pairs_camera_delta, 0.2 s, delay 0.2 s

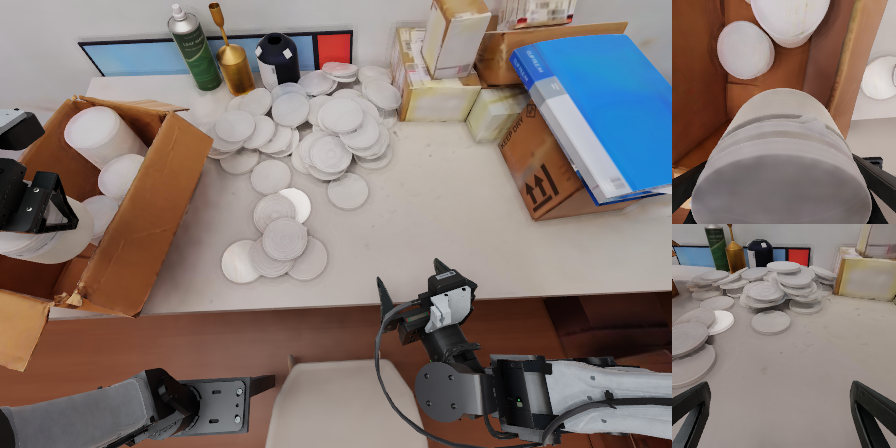R 118 84 503, -30 -74 60, 95 -28 13, 98. L -366 -8 374, -7 31 95, 100 7 5, 88. Camera 590, 1 -40 -92

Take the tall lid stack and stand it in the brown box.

R: position x=+0 y=+0 z=+0 grip=+1 | L: position x=-29 y=+13 z=+2 rotation rx=-2.0 ry=+0.7 rz=+1.9 grip=-11
